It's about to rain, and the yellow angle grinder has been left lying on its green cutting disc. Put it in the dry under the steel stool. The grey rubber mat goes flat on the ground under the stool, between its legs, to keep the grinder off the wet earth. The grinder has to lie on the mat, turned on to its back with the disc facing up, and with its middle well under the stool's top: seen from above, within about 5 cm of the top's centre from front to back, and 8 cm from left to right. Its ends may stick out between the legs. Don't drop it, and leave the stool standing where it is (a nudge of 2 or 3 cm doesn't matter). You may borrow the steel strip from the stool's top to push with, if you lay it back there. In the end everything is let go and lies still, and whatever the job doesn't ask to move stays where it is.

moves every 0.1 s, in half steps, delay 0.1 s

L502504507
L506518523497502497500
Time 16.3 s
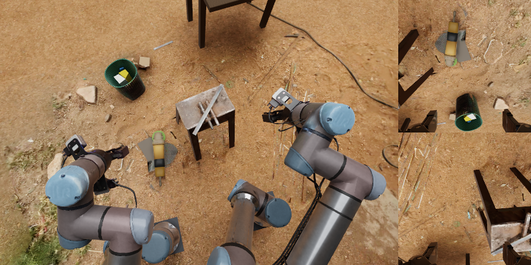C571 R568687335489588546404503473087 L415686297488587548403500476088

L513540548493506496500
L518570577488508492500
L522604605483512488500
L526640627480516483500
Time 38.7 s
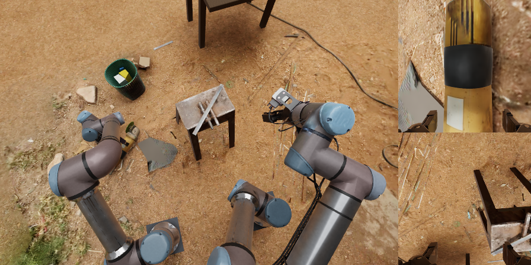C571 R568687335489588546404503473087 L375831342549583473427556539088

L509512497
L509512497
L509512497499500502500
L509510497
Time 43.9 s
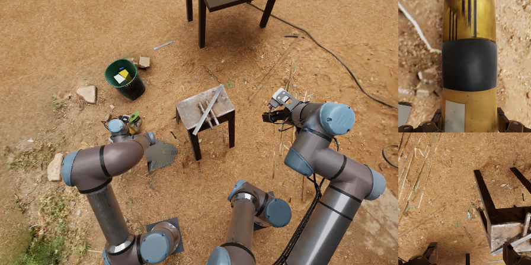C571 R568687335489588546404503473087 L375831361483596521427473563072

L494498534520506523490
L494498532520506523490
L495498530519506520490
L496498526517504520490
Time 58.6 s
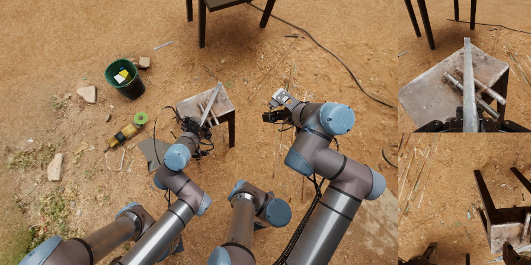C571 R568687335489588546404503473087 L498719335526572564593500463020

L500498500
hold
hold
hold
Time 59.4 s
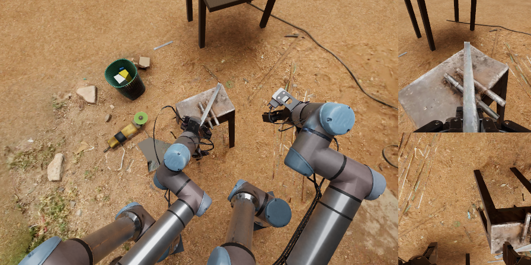C571 R568687335489588546404503473087 L498718335526572565593500463020

hold
hold
hold
hold
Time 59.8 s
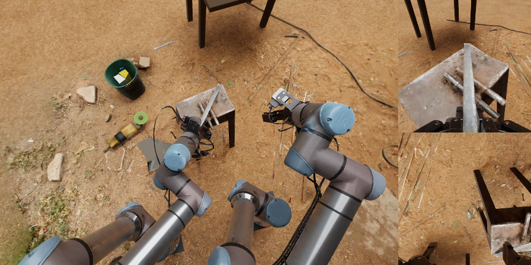C571 R568687335489588546404503473087 L498719335526572565593500463020

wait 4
L500508500
L501518498
L501524498
L501530498
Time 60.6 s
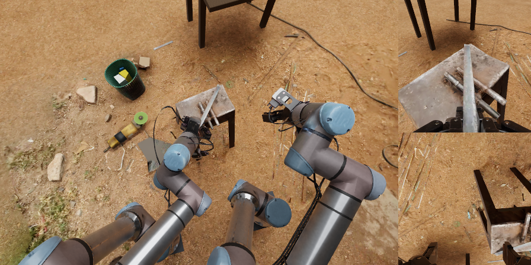C571 R568687335489588546404503473087 L497720335526572565593500463020

L502530499
L502528499
L502526499
L502524499
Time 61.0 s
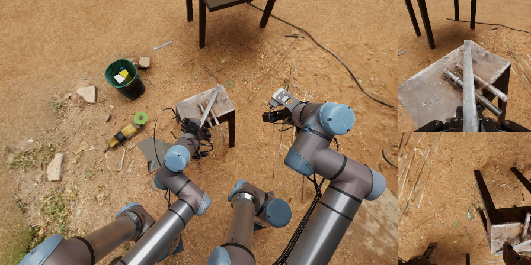C571 R568687335489588546404503473087 L497723335526572565593500463020

L502522501
L502520501
L502518501
L501518498
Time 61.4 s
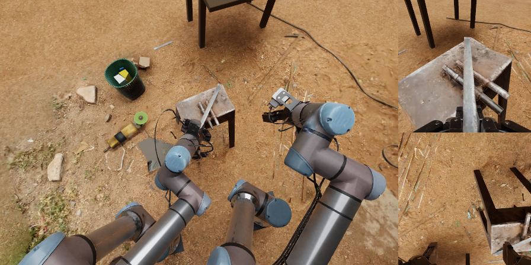C571 R568687335489588546404503473087 L498725335526572565593500463020

L501516498
L501514498
L501512498
L502512499
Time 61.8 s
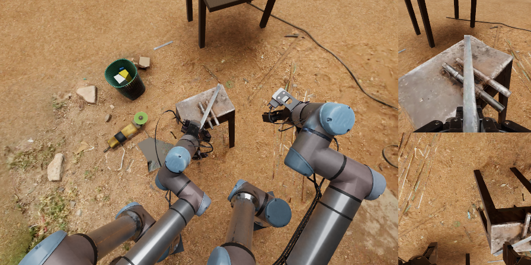C571 R568687335489588546404503473087 L497727335526572565593500463020

L502510501
L502510501
L502510501
L501510498
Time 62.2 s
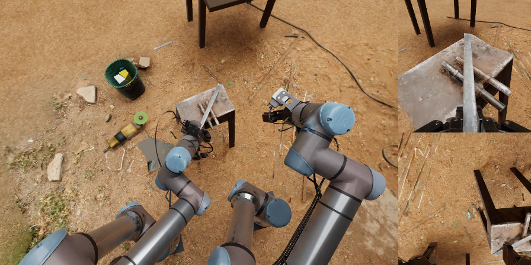C571 R568687335489588546404503473087 L497728335526572565593500463020

L501510498
L501510498
L501510498
L502510501
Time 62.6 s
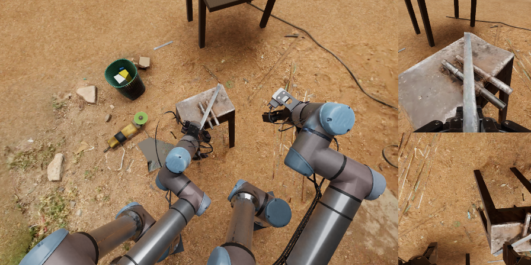C571 R568687335489588546404503473087 L497729335526572565593500463020

L502510501
L502508501500502500514
L502506499500502500509
L501504498500502500509
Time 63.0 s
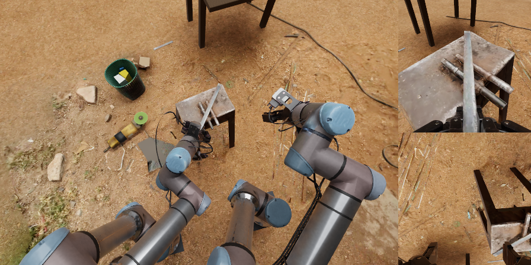C571 R568687335489588546404503473087 L498730335526572565593500462020

L501502498500500500509
L500502500500500500509
hold
hold
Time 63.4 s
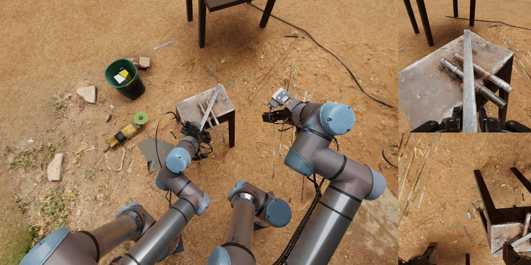C571 R568687335489588546404503473087 L498730335526572564592500462029

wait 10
L501506502
L504512507
L504512507500500500471
L503510505500500500471
L501506504500500500471
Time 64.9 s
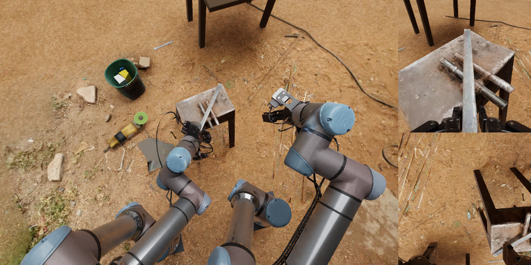C571 R568687335489588546404503473087 L498732335526572565593500462029

L499504502
L499502502500500500480
L500502500500500500480
L500502500500500500480
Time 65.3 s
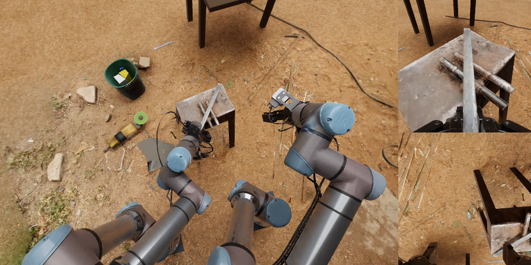C571 R568687335489588546404503473087 L498732336526572565593500462020

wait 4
L500488500
L500476500
L500464500
L500452500
L500448500
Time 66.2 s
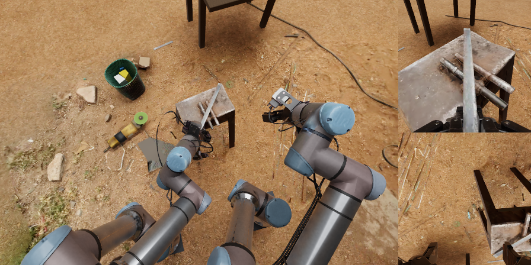C571 R568687335489588546404503473087 L498730336526572564593501462020

L500446500
L502444501
L501444502
L501456502
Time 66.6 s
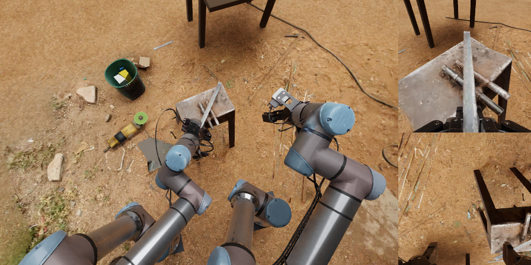C571 R568687335489588546404503473087 L498724336526572564593501462020

L502468501
L502480501
L500486500
L502490501
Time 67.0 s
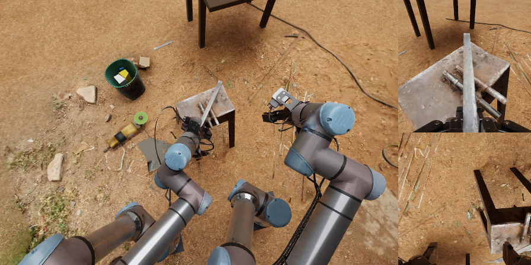C571 R568687335489588546404503473087 L498721336526572564593501462020

L502492501
L502494501
L502496501
hold
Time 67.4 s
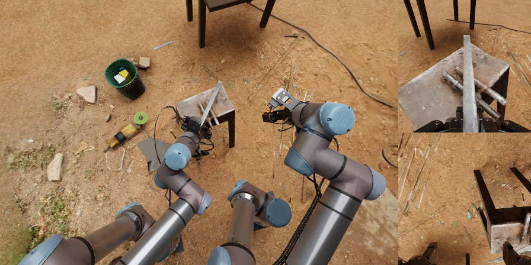C571 R568687335489588546404503473087 L498720336526572564593500462020

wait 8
L490500505
L464498516502498499490
L424492531506498495490
L375484547511496491490
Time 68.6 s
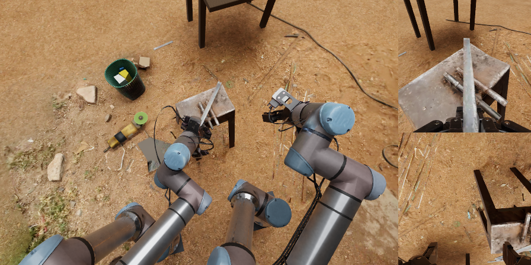C571 R568687335489588546404503473087 L496720337526571565593500463020

L325476557516494488490
L281466558522492488490
L245454547530492490490
L294462531527494494490
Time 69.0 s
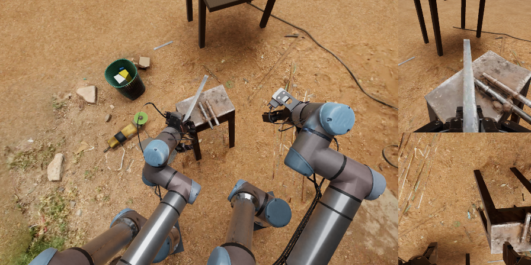C571 R568687335489588546404503473087 L475717344528565571594498465020

L280454516532492497490
L275450498535492502490
L263444481540492506490
L268444466539492510490
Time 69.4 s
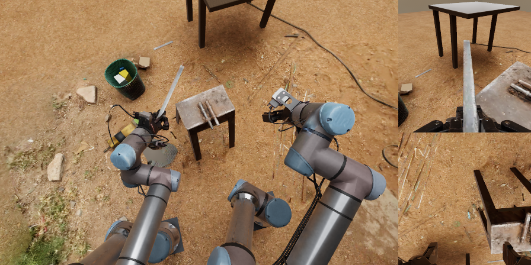C571 R568687335489588546404503473087 L448711346526555580595502468020

L295448458536492511490
L343460460528494511490
L396474470519494508490
L441486480511496505490
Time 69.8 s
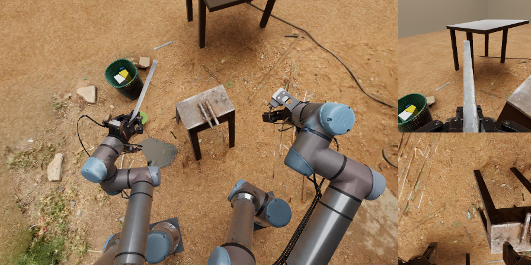C571 R568687335489588546404503473087 L425705342522544587595510472020

L470492489505498504490
L485496493
L493498496
L496500499
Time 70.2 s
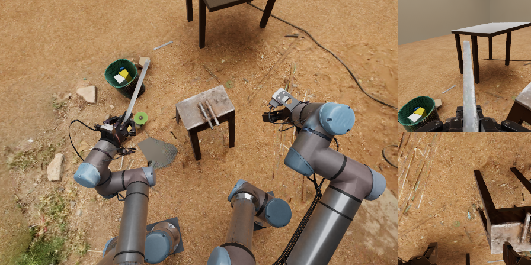C571 R568687335489588546404503473087 L421704340520542588595512473020

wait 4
L499502502
L492512506497502503490
L479526513493502508490
L463544520488504513490
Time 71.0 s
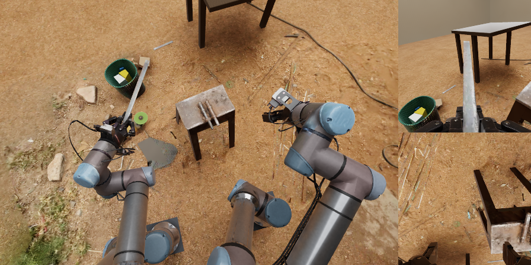C571 R568687335489588546404503473087 L420705340520543588595512472020

L444562527482506517490
L428582530476508522490
L410602533473510527490
L394620532468514530490
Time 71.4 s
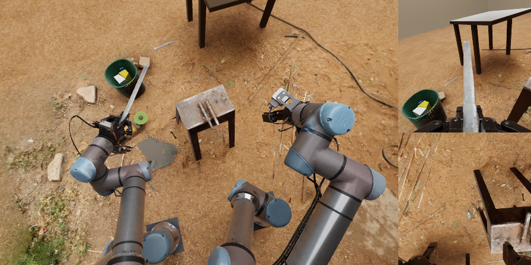C571 R568687335489588546404503473087 L413713344519551584593518469020

L379638528463518531490
L366654520461522530490
L355670508458526527490
L347682495458530523490
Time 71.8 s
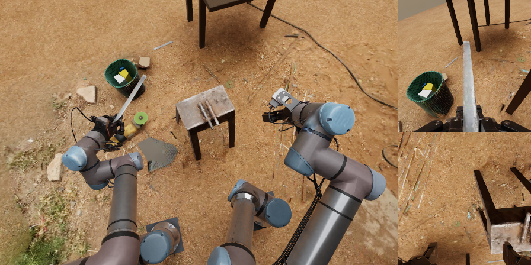C571 R568687335489588546404503473087 L399730347517565574588524459020

L341692478457534518490
L338700463459538512490
L376654466469530507490
L377658452472532504490
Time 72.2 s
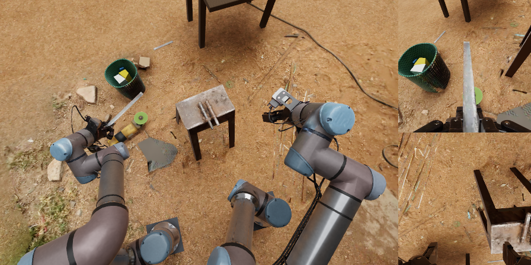C571 R568687335489588546404503473087 L380753345521579558579522443020

L378664440473534498490
L372678421475536494490
L369692403476540489490
L373694390480540483490
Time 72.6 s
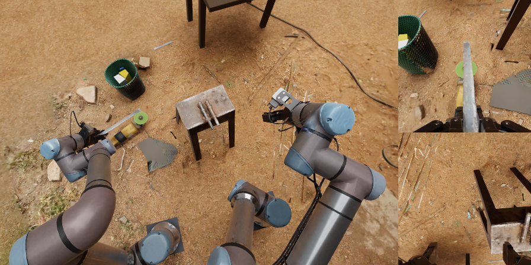C571 R568687335489588546404503473087 L365772337528584546570514430020

L381692378484540478490
L393686371489538474490
L405676366496536472490
L420666365501532471490
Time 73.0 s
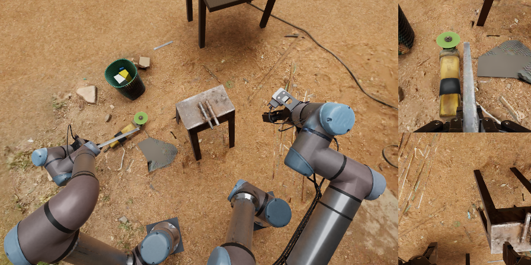C571 R568687335489588546404503473087 L351795323543584534558503419020

L432652368505528470490
L445640372509524471490
L455624381511520472490
L465610391513516473490
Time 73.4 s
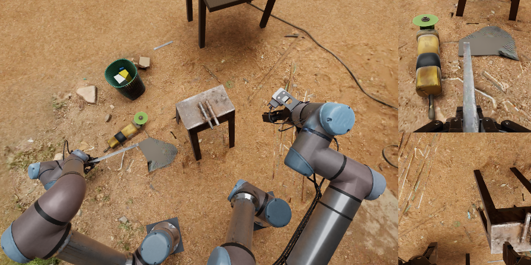C571 R568687335489588546404503473087 L342814307556577530548499412020

L473594404511514476490
L481578419513510479490
L486560435511508485490
L491544453508506488490
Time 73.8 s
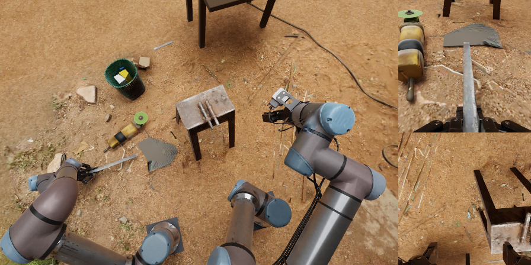C571 R568687335489588546404503473087 L339824296565570530543499410020

L494528471504504493490
L499516483
L499508491
L501504496
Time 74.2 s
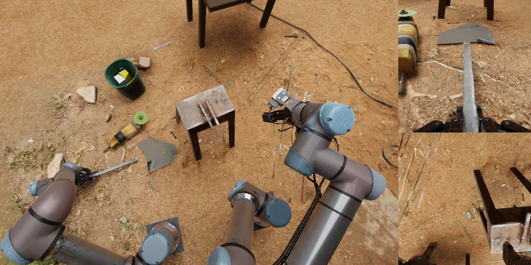C571 R568687335489588546404503473087 L339828292567567531542500409020

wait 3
L506510502499498502490
L513520504498498506490
L521528506498498508490
L527534508495498509490
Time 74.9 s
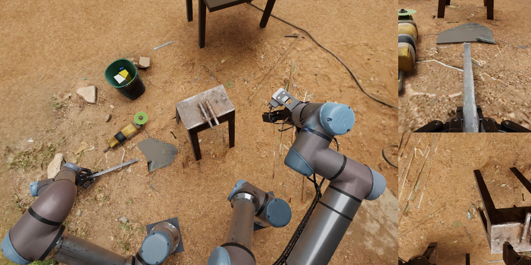C571 R568687335489588546404503473087 L339829292566568531542500409020

L524528510495500509490
L528522511496500507490
L533514514
L539508516
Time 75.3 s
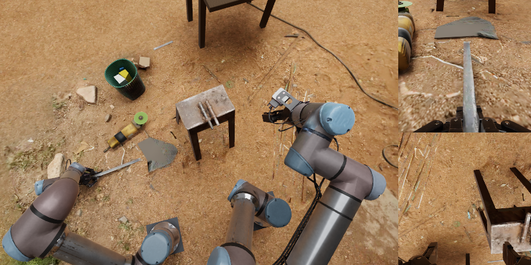C571 R568687335489588546404503473087 L343833293564571530543499410020

L542504519
L544502520
L545502522
L545502522499498502490
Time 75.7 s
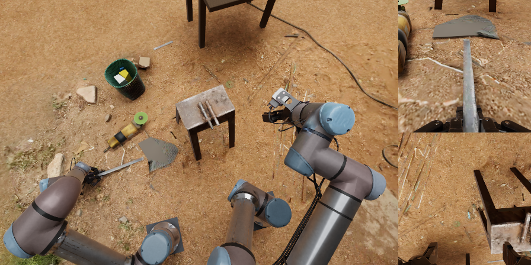C571 R568687335489588546404503473087 L348834295564571529542499409020

L538500518
L538500518
L540500519
L542500519
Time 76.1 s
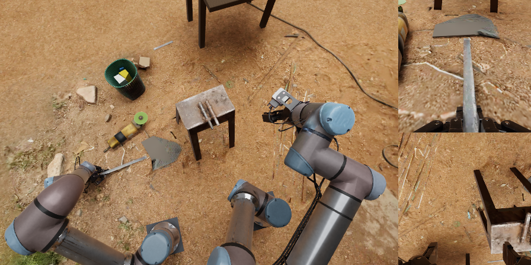C571 R568687335489588546404503473087 L352835297563572529543499410020

L544500520501500502490
L546500520
L546500520
L548500521499500502490
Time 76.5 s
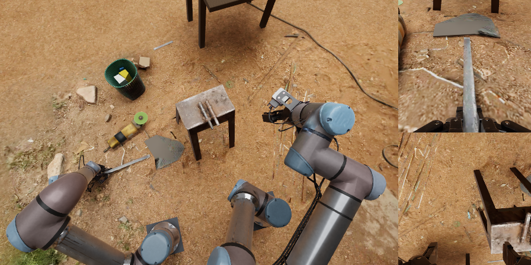C571 R568687335489588546404503473087 L358835299563572530543499410020

L540500519
L540498519
L540498521499500502490
L542500521
